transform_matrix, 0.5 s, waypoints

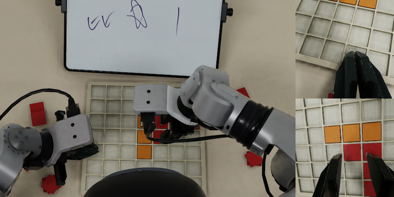R 286 -49 28, -8 38 -92, 99 -9 -12, 34. L 260 79 14, 14 -70 -70, -98 -18 -1, 2. Camera -4 7 864, 39 -3 -92, -4 -100 2
right matrix: 0.130 0.988 -0.081 0.286 0.920 -0.090 0.381 -0.049 0.369 -0.124 -0.921 0.028; gripper: 0.034
left matrix: 0.124 -0.983 0.136 0.260 -0.692 -0.183 -0.699 0.079 0.712 -0.007 -0.703 0.014; gripper: 0.002

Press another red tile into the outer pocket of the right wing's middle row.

right matrix: 0.130 0.988 -0.081 0.285 0.917 -0.089 0.388 -0.046 0.376 -0.124 -0.918 0.026; gripper: 0.009
left matrix: 0.138 -0.983 0.123 0.257 -0.695 -0.185 -0.695 0.079 0.706 0.011 -0.708 0.011
